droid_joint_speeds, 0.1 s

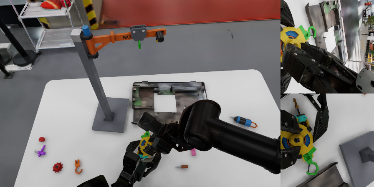R joints -60 -33 74 -104 -67 64 -7, 427 5 52, 21 41 -89, 89 -46 1, 28. L joints -14 37 -61 -106 38 8 31, 437 2 28, 81 -42 -41, -46 -89 1, 80. Camera 144 -2 845, 56 5 -82, 1 -100 -5

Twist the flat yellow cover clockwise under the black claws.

[0.09, 0.01, -0.12, 0.00, -0.16, 0.04, -0.24, 1.00, 0.00, 0.00, 0.02, 0.01, 0.00, -0.01, 0.02, 0.22]
